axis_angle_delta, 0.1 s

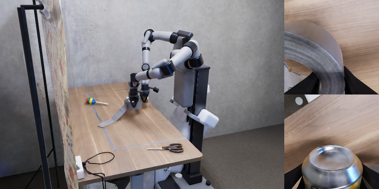R 241 -149 74, 0 0 -100, 50 87 0, 63. L 368 -53 85, 0 -3 -100, 18 98 -3, 33. Camera 919 1635 818, -32 -88 -34, -94 34 0

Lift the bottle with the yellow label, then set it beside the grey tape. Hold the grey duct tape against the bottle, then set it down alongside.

right position: 0.0 -0.2 -0.6; rotation: 0.14 -0.21 -0.97 0.9; gripper: 2.3
left position: 0.9 1.4 -0.9; rotation: 0.34 0.19 0.92 0.8; gripper: 0.0
